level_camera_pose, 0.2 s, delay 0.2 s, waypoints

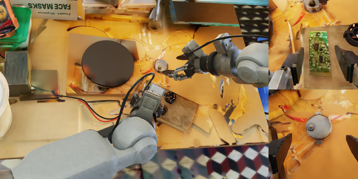R 272 793 459, -44 82 37, 64 0 77, 78. L 201 804 351, 28 71 65, 92 -1 -39, 44. Camera 847, 17 90 41, 98 -18 0
R568698365456582537564500577078 L550701338528571565592499461044

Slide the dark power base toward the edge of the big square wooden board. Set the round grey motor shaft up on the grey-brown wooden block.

R568698365455581536563500578078 L545689343523575562594499467045
